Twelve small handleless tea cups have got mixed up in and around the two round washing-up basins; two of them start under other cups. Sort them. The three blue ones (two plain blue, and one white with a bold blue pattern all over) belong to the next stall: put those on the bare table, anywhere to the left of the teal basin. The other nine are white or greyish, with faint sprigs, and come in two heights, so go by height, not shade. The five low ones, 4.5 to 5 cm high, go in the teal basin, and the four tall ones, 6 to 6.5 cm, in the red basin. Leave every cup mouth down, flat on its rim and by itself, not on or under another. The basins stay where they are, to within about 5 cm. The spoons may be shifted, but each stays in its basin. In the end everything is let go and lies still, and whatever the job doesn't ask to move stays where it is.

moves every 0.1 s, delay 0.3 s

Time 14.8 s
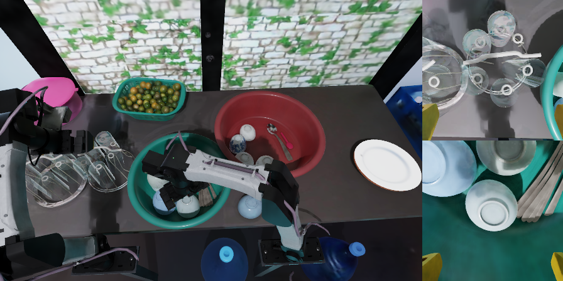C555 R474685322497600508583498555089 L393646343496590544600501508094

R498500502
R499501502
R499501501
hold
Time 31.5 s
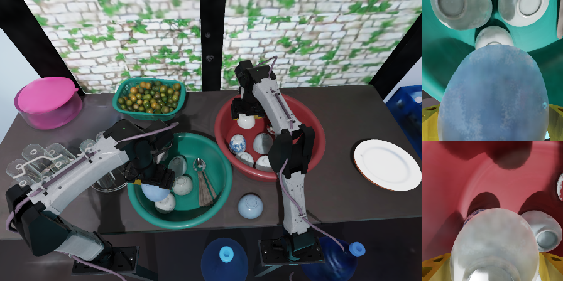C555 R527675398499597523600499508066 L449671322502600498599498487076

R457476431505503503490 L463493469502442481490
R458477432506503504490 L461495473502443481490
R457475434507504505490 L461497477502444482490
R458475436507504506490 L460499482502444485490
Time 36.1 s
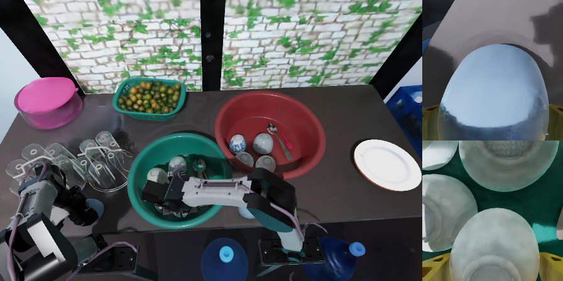C555 R468705322490595529599505516066 L389707319508599507430500571076

R513526497498500492490 L506509494
R513526497498500492490 L506509494
R512523497498500493490 L505507495
R507513498498500495490 L503504497
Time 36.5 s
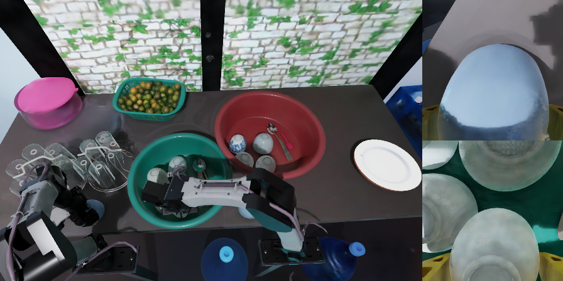C555 R468706322491595529599505516066 L389708318508599506430502571076

R502503499 L503504497
L502504497
L502504497
L503504497
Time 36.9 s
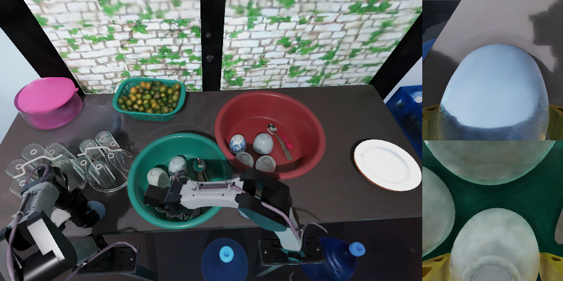C555 R471712321497596527599499516066 L389709317509599505430502571076

L502504497
L502503497
L502503497
L502504497
L502504497
L502503497
R499501500500500501514 L502503497499500499518
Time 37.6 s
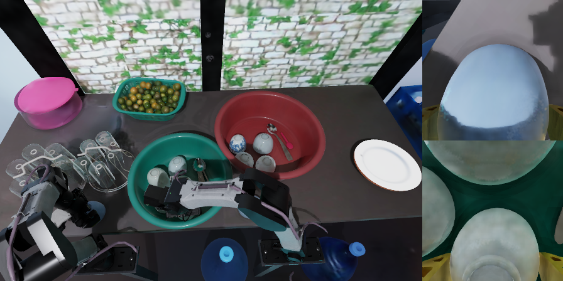C555 R471712321497596527599498516066 L389709317508599506430502571076

R500501500500500500508 L502503497499500499518
R500501500500500500506 L502503498499500499516
R499498500 L499498502
R499495501 L498497503
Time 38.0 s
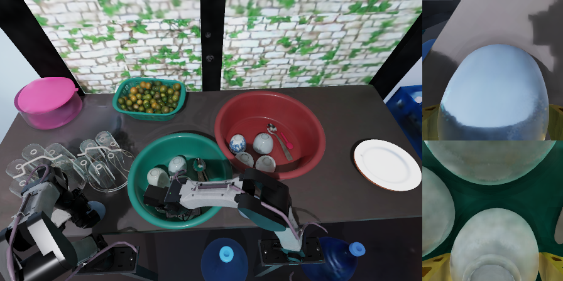C555 R471712321498596527599498516071 L390710317509599505430503571084

R499495501 L498497503
R499495501 L499497503
R493478502501500505500 L499497503
R487460504502500509500 L498497503
R486446504502500509500 L495485508504500503500
R487438504502500509500 L491473514507500505500
R491432506502496508500 L491465514507500505500
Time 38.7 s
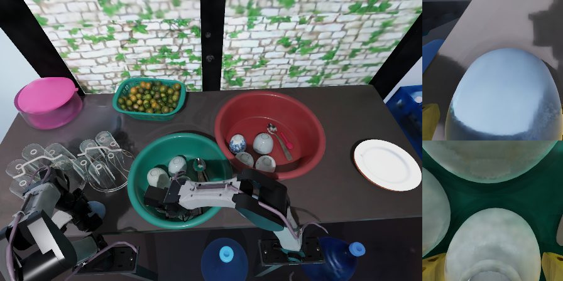C555 R471713321499596526599497516073 L390711316510599504430504571093

R495430508502492506500 L495465508505500503500
R493434519503475505500 L499463503503500502500
R490440532504461505500 L499458502
R491468543503449501510 L500455501501500501500
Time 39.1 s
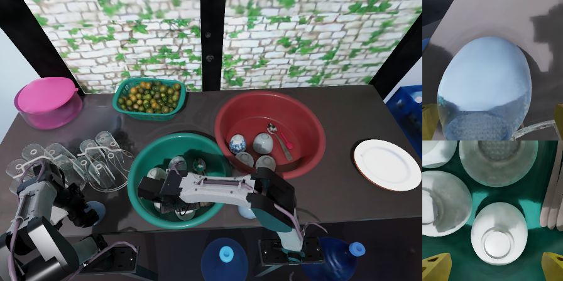C555 R469696321495596527599500517073 L388704319506599508430499571093

R493492546502443496510 L501456499500500500500
R493505541501447495505 L501466499499500499500
R491510536500453495500 L501474499498500499500
R491510519499467496500 L500486500
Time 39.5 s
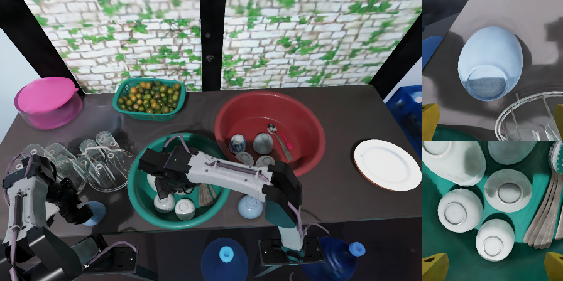C555 R467682332484596525589503546080 L389691318507599508430500571093

R492504507499478499500 L499493501
R494500500499487500500 L499497501
R495498499499492501500 L500496500
R495499500499495501500 L500496500
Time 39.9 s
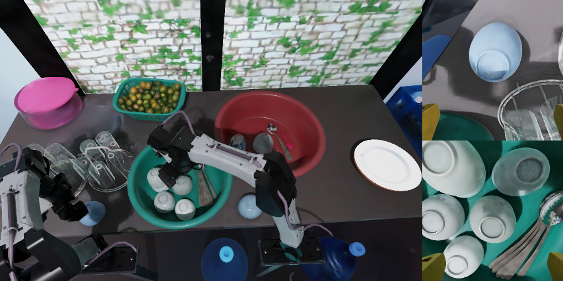C555 R467685343481597518565499576082 L390683317509599506430502571093

R496500499499497500500 L500496500
R497500500 L499498501
hold
hold
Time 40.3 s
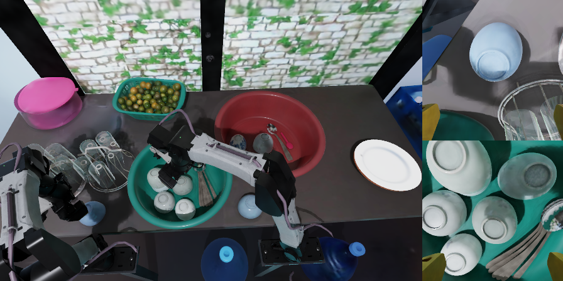C555 R466684343479596516559499581082 L390683317509599506430502571093

hold
hold
hold
hold
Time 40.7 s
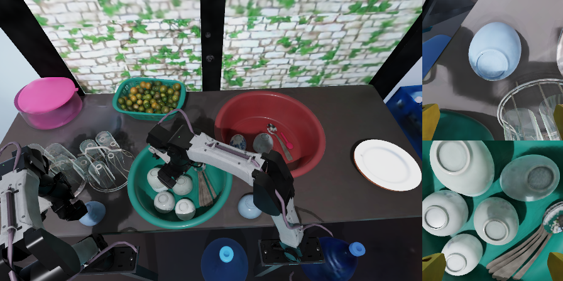C555 R465684343479597515558500582082 L389683318508599505430502571093

hold
R502524500
R503548499
R509563497
R512561495498500496500
R508547498
R508540498499500497500
R508527498499500497500
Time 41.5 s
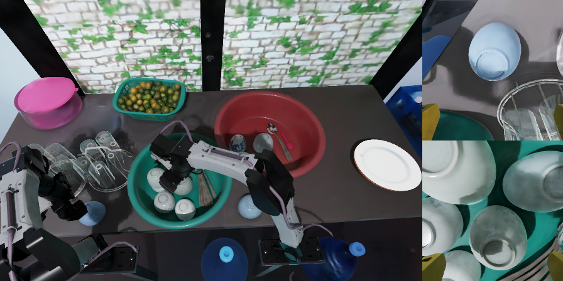C555 R464697343477596516558500582082 L389683318508600505430502571093

R508516498
R508509498
R507508498
R507508498
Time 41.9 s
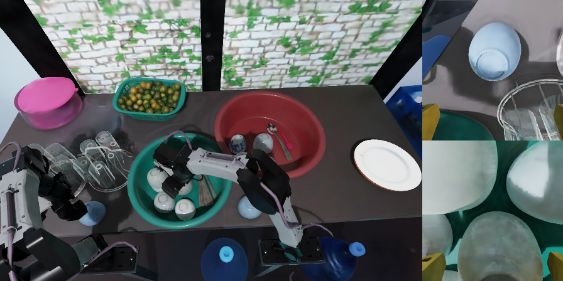C555 R464707343477596516558500582082 L389683318508600505430502571093

R506505499
R503502500
R502500501
R501499502
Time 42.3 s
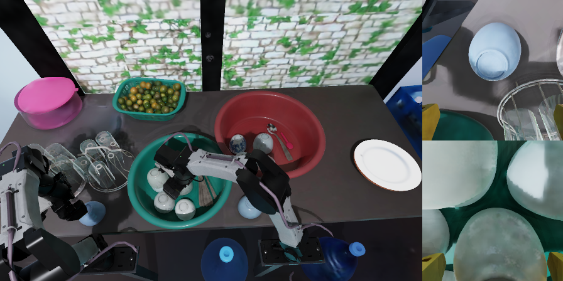C555 R465709343479597515558500582082 L389683318508600505430502571093

hold
hold
R499498500
R499498500
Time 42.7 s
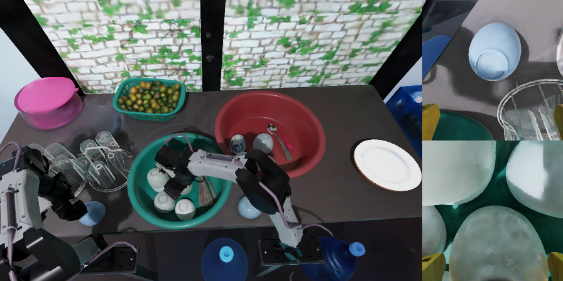C555 R466710343479597515558500582082 L389683318508600505430502571093

R499498500
R499498500
R499498500
R499498500
R499498500500500501460
R499498500500500501460
R499498500500500500460
R500498500500500500460
R499498500500500501460
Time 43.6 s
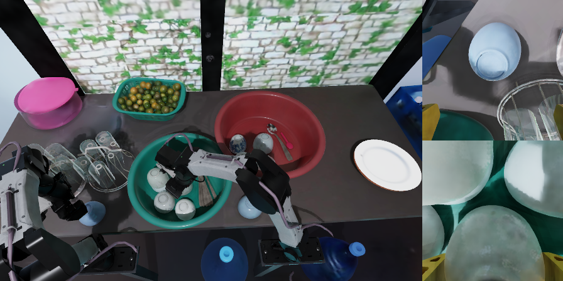C555 R466710343479597515558500582070 L389683318508600505430502571093

R499498500
hold
R495476503502500504490
R489454506504500507490
R490437506504500507490
R488425507505500509490
R494415508505500508490
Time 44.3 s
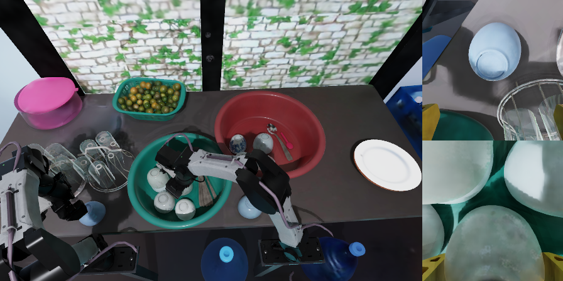C555 R466709342480597514558499582070 L389683318508600505430502571093

R501412508504500506490
R510414518504500505490
R518417526504499505490
R531430539504498505490
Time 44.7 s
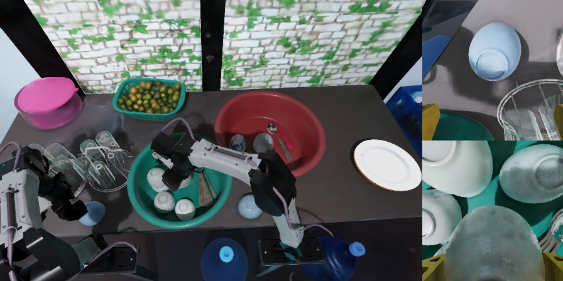C555 R466690343479597515558499582070 L389683318508600505430502571093

R539444547504497504490
R548467553504496502490
R550483556504495501490
R553497556503493499490
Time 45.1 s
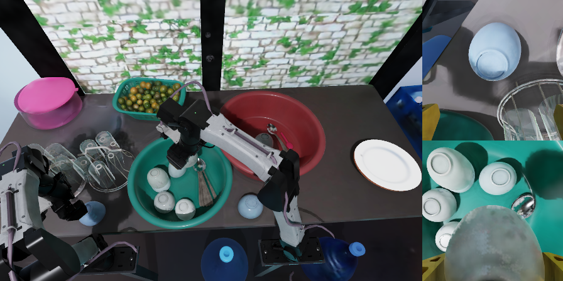C555 R476664352477596518559499580070 L389683318508600505430502571093

R553499556504492500490
R553507556505491501490
R553514555505491501490
R553515555507491501490
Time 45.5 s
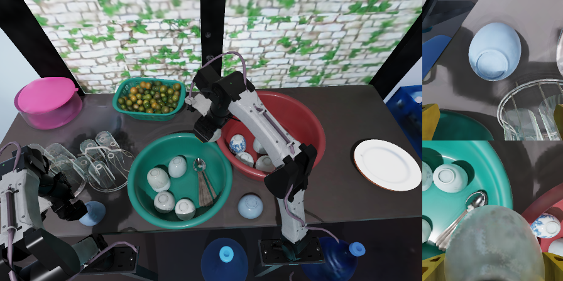C555 R496656371476594524561496579070 L389683318508600505430502571093

R554515553508491500490
R552522555507491499490
R552529555504491498490
R545547551500492497490
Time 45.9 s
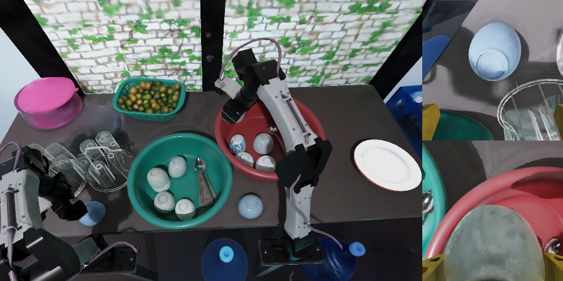C555 R518656391474591534560488579070 L389683318508600505430502571093

R538557548500492498490
R524568532496493499490
R514579519491493499490
R504579506484494499490
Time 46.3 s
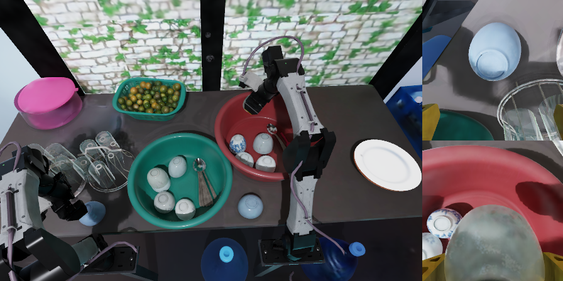C555 R538665409476589538558482579070 L389683318508600505430502571093

R499572501481495499490
R497546499486497500490
R496518505496498502490
R496499506
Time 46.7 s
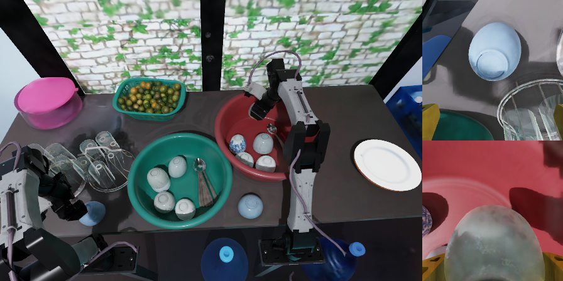C555 R544687415478593528554488583070 L389683318508600505430502571093

R496494505502499502490
R497496504
R497497504
R497500502
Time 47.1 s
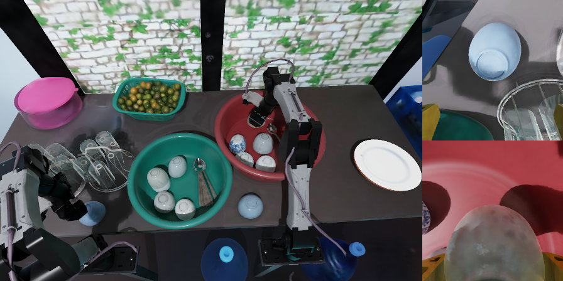C555 R544696414478596520553495585070 L389683318508600505430502571093

R498505500
R499507499
R500506499
R500503500
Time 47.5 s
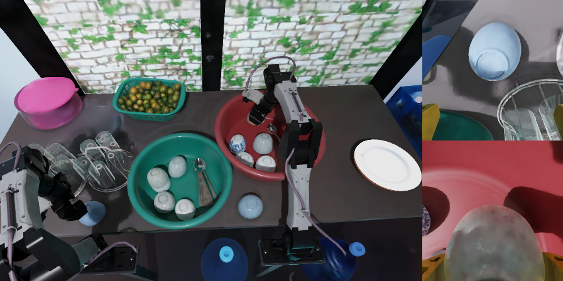C555 R544693416477595522552493585070 L389683318508600505430502571093

hold
hold
hold
hold
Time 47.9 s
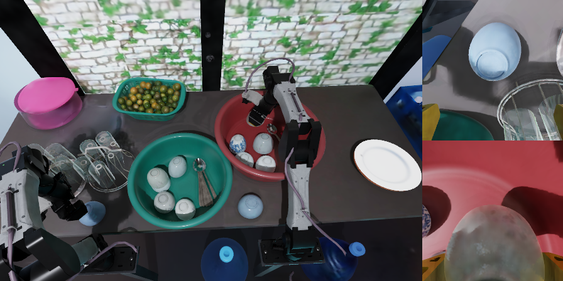C555 R543695415476595520552495585070 L389683318508600505430502571093

R501514498498500500490
R501529496495500500490
R501539495493500499490
R501545493490500499490
R501539495492500499490
R501530498495500499490
R501516499
R501508499
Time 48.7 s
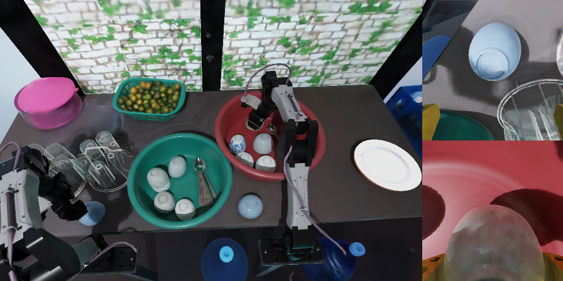C555 R543704415476596515552499585070 L389683318508600505430502571093

R501507498
R501507497
R501507497
R501507497
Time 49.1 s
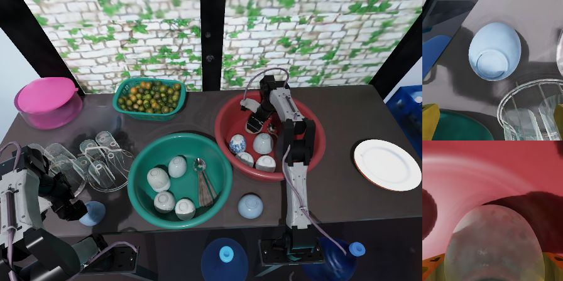C555 R543709415476596513552501585070 L389683318508600505430502571093

R501505496
R501503498
R501501499
hold
R501501499
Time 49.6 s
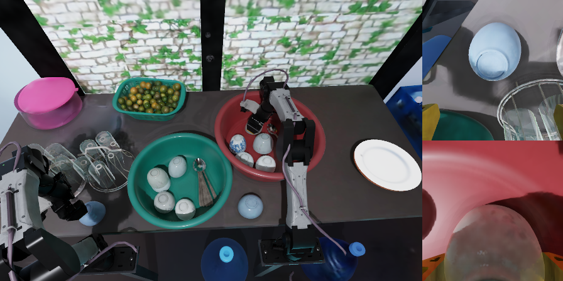C555 R543710415477596513552502585070 L389683317508600505430502571093

R501501499
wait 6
R501501499500500500518
R501501499500500500518
R501501499500500500516
R500495503
R500494504
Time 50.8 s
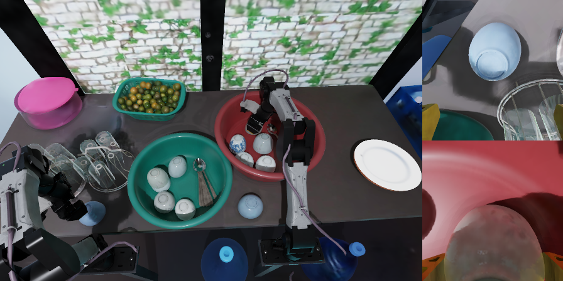C555 R543711414477597512552502585079 L389683317508600505430502571093

R500494504
R500494504
R499494503
R499488506
R498482508503500500500
R498459508508500501500
R498446502510500501500
R487438482506501503500
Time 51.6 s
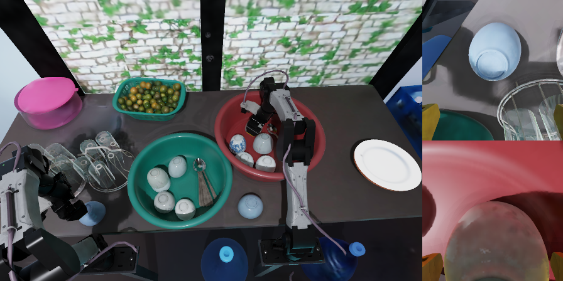C555 R544709415477596513552501585087 L389683317508600505430502571093

R476429467503502505500
R458445449502503509500
R440470439501504513500
R439490439498504513500
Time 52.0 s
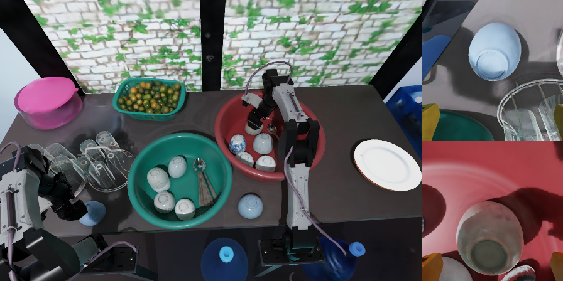C555 R544697414476595519552496585087 L389683317508600505430502571093

R449498445496504511500
R471500466497505508500
R485499481497505505500
R493498491497504504500
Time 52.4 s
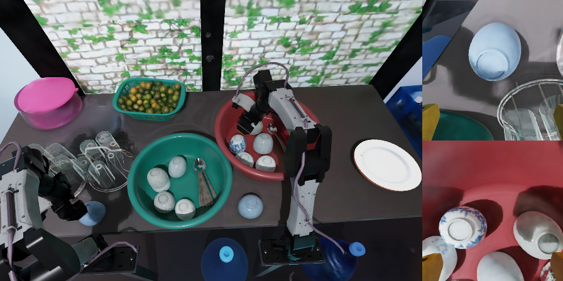C555 R528685398468592524553496585087 L389683317508600505430502571093

R494497493498502503500
R494497493498501503500
R494498493498501502500
R494497494
